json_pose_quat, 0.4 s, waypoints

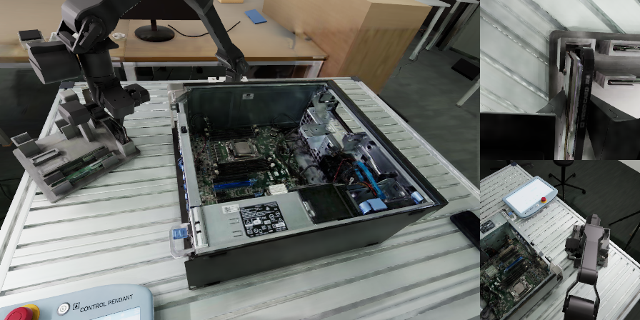R 437 -98 61, 9 7 -99, 97 -21 8, 12. Camera 710 349 483, -63 -24 -74, -47 87 13
{"arm": {"position": [0.437, -0.098, 0.061], "rotation": [0.002, 0.777, 0.627, 0.059], "gripper": 0.012}}

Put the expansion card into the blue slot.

{"arm": {"position": [0.431, -0.097, 0.104], "rotation": [0.015, 0.774, 0.630, 0.067], "gripper": 0.000}}
